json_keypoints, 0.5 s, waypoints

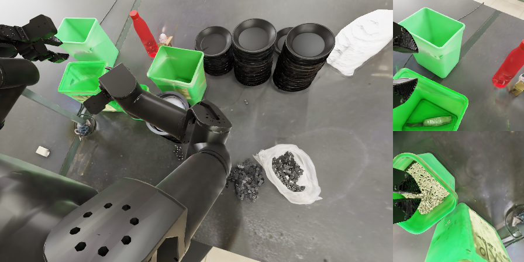R 375 184 165, 17 40 -90, 53 74 42, 6. L 436 417 338, 53 23 -82, -64 -53 -56, 38. Camera 108 -324 857, 27 26 -93, 30 -94 -18
{"right": {"points": [354.5, 136.9, 273.1, 367.8, 174.9, 159.4, 381.3, 194.0, 170.2]}, "left": {"points": [372.7, 389.5, 435.8, 417.6, 401.5, 321.4, 454.9, 432.2, 354.1]}}

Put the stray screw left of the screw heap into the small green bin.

{"right": {"points": [366.5, 157.4, 222.4, 393.1, 200.1, 113.0, 400.1, 216.1, 122.8]}, "left": {"points": [372.7, 389.6, 435.7, 417.4, 401.6, 321.2, 454.9, 432.3, 354.1]}}
